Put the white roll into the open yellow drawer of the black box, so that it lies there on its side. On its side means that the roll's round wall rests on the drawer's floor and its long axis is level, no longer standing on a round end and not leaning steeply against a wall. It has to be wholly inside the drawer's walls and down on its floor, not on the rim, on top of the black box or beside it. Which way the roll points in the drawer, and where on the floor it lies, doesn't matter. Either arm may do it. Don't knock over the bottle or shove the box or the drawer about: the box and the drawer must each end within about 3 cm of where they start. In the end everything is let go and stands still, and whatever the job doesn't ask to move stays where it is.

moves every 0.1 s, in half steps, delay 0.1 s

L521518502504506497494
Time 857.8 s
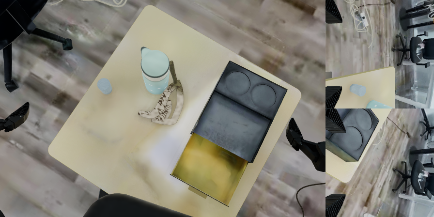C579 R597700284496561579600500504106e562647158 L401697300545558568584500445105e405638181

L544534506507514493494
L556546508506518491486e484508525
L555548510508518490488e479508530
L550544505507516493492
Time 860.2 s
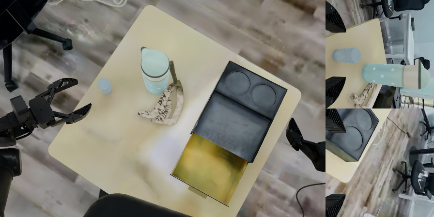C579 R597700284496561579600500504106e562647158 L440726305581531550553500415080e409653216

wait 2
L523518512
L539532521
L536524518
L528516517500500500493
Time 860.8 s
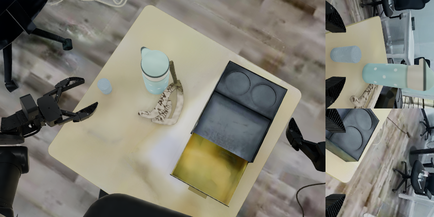C579 R597700284496561579600500504106e562647158 L444730307581531550553500415080e412655221

L526514518500500500493
L528510517500500500495
L521510514
L514508508
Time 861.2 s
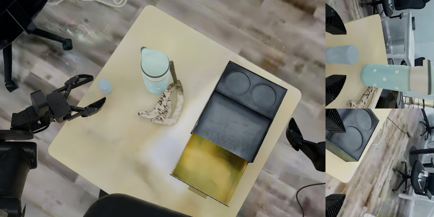C579 R597700284496561579600500504106e562647158 L449732310581531550553500415074e415656226

L512506508500500500488
L512504508500500500488
L514504508500500500491
L511504506e497498515
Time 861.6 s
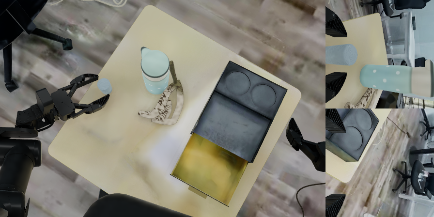C579 R597700284496561579600500504106e562647158 L452733312581531550553500415064e416656228

L511504506e495496517
L511506502
L507504503
hold
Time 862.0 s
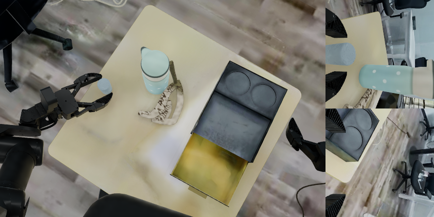C579 R597700284496561579600500504106e562647158 L454734313581531550553500415063e416656230

hold
hold
hold
L500500500500500500460
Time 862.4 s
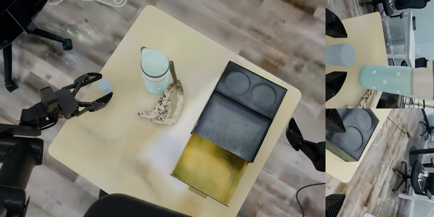C579 R597700284496561579600500504106e562647158 L454734313581531550553500415063e416656230

L500500500500500500460
L500500500500500500460
L500500500500500500464
L500500500500500500465
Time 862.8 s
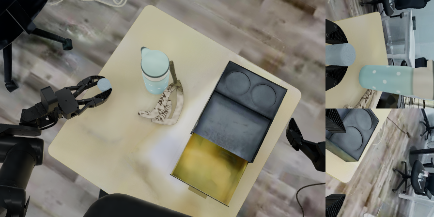C579 R597700284496561579600500504106e562647158 L454734313581531550553500415035e416656230

L500500500500500500466
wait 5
L503482495503508506490
L508464490505516513490
L510460480508524521490
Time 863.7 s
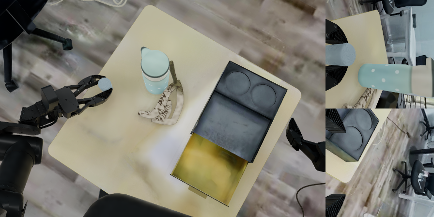C579 R597700284496561579600500504106e562647158 L455732313582533548550502413035e414655227

L517464470510528522490
L523468469510530522490
L524472467510530522490
L526474467512528522490
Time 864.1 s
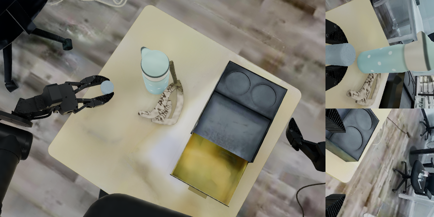C579 R597700284496561579600500504106e562647158 L458725308583544534530515406035e405652218

L528476464514528520490
L531476461514530520490
L531478461512530520490
L533480461514530520490
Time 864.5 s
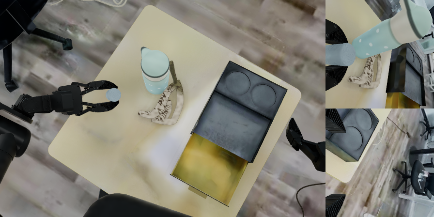C579 R597700284496561579600500504106e562647158 L464721301581554521507528404035e399648215

L535480459516528519490
L539482458514528518490
L540482456514530518490
L543482457516530517490
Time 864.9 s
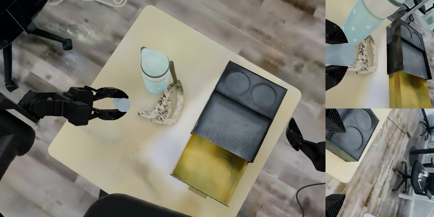C579 R597700284496561579600500504106e562647158 L471717293576564511482537409035e396646213

L544482455516530517490
L546484455516530517490
L548486454515530515490
L550486454515530515490
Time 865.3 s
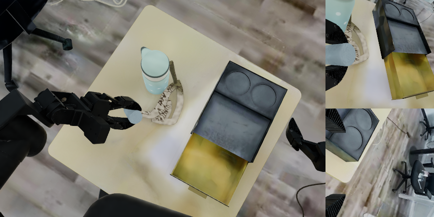C579 R597700284496561579600500504106e562647158 L480715284568573503458543420035e395645213

L551486456517530515490
L555486455517530515490
L555490455515530515490
L559490456515530515490
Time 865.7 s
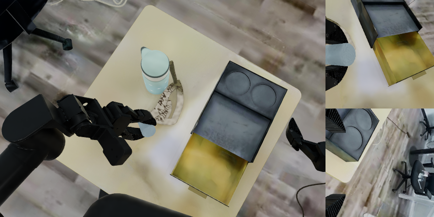C579 R597700284496561579600500504106e562647158 L490713275558581498436544437035e397647214

L557492459516530517490
L559494458517530515490
L560498460517528515490
L557502459516528517490
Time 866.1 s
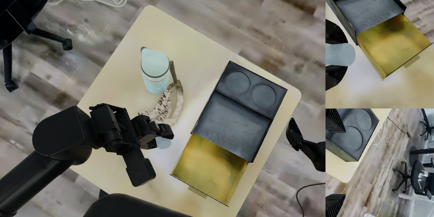C579 R597700284496561579600500504106e562647158 L500713267546589498419541458035e404651217

L558502461516530517490
L556508463517530515490
L553512466517528517490
L549518466518528519490
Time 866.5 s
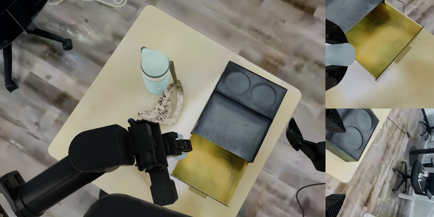C579 R597700284496561579600500504106e562647158 L511715259533594501407532481035e415656220

L549520470519528517490
L543526471519526517490
L540530474519526517490
L536534477521528516490e542506531
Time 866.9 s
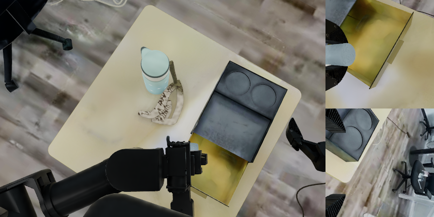C579 R597700284496561579600500504106e562647158 L520720254521597511402521503035e426658223

L533536482521528516490e541504533
L526540487521526516490
L522540490521526516490
L511526492512516510490
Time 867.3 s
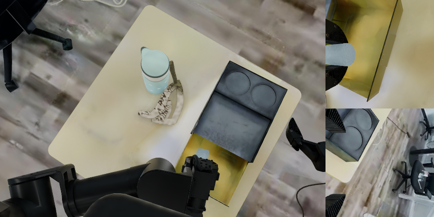C579 R597700284496561579600500504106e562647158 L526728251513596523403507525035e434659228

L509522494507508505490
L506526501507504503490e512498518
L507526497505504503490e510498521
L504522501505504503490
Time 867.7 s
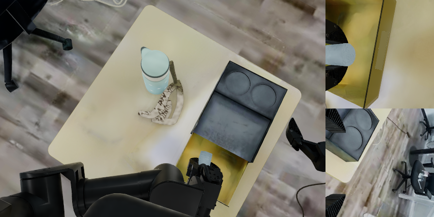C579 R597700284496561579600500504106e562647158 L528733250511595528405501531035e438659230

L504512499
L500510500
L500512502
L500512502
